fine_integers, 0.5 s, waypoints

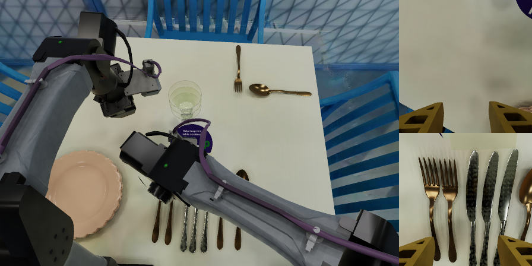R 208 69 110, 13 2 -99, -4 -100 -3, 50. L 399 213 160, 26 -2 -97, -90 -36 -23, 34. Camera 93 25 698, 38 1 -92, 2 -100 0
20831,6908,10991,-31078,587,-2085,4994,39943,21340,16016,-24638,16912,-3355,3422

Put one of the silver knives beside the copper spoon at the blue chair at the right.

20263,6355,10868,-31360,583,-1702,5006,39927,21329,16020,-24642,16913,-3363,3466
